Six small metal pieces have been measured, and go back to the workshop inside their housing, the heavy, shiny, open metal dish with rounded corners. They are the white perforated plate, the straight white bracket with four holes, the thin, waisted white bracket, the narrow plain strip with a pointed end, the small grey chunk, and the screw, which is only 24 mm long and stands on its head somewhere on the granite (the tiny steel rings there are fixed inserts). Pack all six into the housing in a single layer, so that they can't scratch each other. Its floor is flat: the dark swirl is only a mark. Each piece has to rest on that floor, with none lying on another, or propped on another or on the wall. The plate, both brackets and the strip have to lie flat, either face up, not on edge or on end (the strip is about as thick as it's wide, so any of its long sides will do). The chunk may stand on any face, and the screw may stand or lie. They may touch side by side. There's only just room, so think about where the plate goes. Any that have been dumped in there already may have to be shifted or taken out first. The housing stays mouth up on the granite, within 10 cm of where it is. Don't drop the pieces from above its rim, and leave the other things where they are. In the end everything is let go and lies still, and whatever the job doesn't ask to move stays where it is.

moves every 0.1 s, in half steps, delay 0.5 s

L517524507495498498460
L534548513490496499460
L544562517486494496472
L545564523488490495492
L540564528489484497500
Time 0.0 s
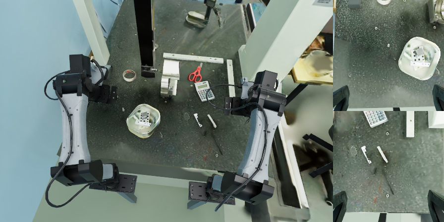C559 R577663346501589545600502494098 L440662360503587549599502490098

L540564528489484497500
L541564530489484497500
L541564530489484497500
L542564527490484499500
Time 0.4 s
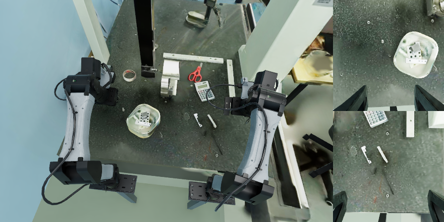C559 R577663346501589545600502494098 L447671361505591542599499488052

L544566526490484499500
L544566526489484497500
L542564527489484497500
L544566526487484498500
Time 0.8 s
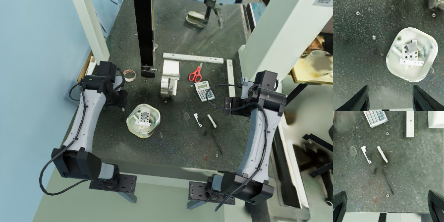C559 R577663346501589545600502494098 L455682364505594534600497492052

L546570525488486500500
L545568523488486500500
L541566521488486500500
L535556518488486500500
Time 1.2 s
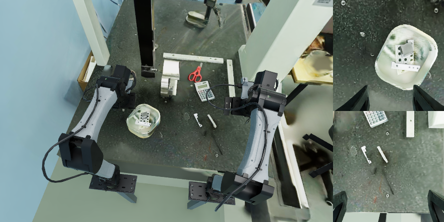C559 R577663346501589545600502494098 L462693368505596527600496497052

L530548513491488500500
L526540511491490500500
L521532509493492499500
L515524506494494501500
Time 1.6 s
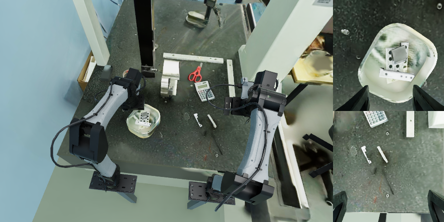C559 R577663346501589545600502494098 L470704371504598520600495501052

L510518506494494501500
L510514506494496501500
L508514507494498501500
L508512510494498501500
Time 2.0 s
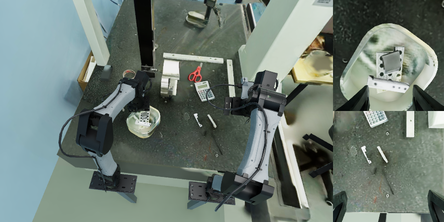C559 R577663346501589545600502494098 L474712373504599516600495506052

L508512510
L508510510495498503500
L506504506
L507500505
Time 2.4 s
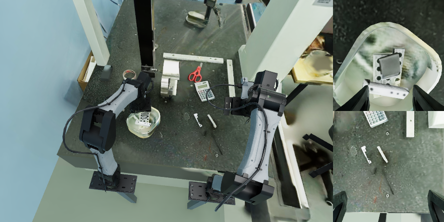C559 R577663346501589545600502494098 L475715373503599513600496507052

L504496500
L504496500
L502496499
hold
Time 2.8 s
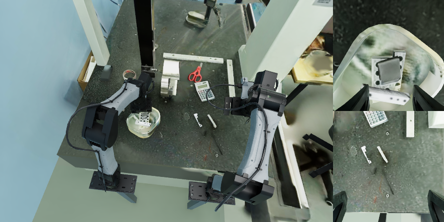C559 R577663346501589545600502494098 L476717375502599511600497507052

hold
L498500496
L497502495
L497502495
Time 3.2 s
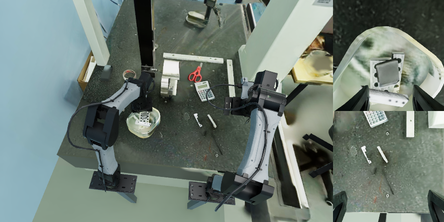C559 R577663346501589545600502494098 L476717375502599512600497508052

hold
hold
hold
hold
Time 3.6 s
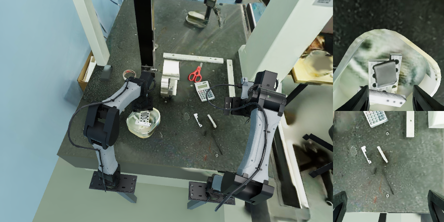C559 R577663346501589545600502494098 L477717375502599511600497508052

L494508501490492499500
L489518501477484496500
L489522501477484496500
L493524495482488496500
L493526488486492499500
L498524492487496498500
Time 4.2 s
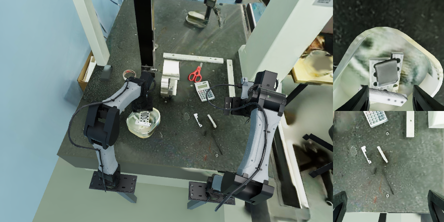C559 R577663346501589545600502494098 L476717375501599510600498509052

L499528494487498498500
L500522496490498499500
L498514496492498498500
L499512498494498497500
